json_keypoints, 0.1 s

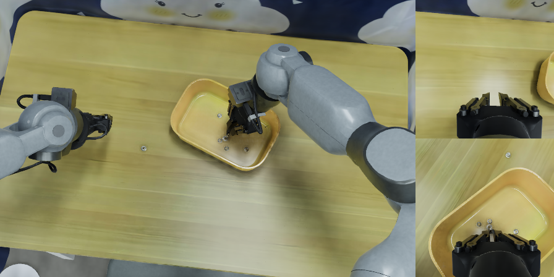R 531 -47 34, -14 27 -95, 87 49 1, 10. L 511 234 99, 42 -14 -90, -2 -99 15, 21. Camera 114 -41 1333, 29 3 -96, 11 -99 0
{"right": {"points": [548.1, -78.9, 148.3, 517.7, -54.2, 33.8, 543.8, -39.4, 34.1]}, "left": {"points": [460.9, 251.4, 206.5, 510.9, 213.8, 102.1, 511.6, 254.2, 95.9]}}

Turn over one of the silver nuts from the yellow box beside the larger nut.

{"right": {"points": [548.0, -87.5, 163.7, 518.4, -48.6, 53.4, 539.8, -37.4, 54.3]}, "left": {"points": [458.0, 256.4, 211.1, 505.7, 202.2, 113.0, 506.6, 241.6, 100.4]}}
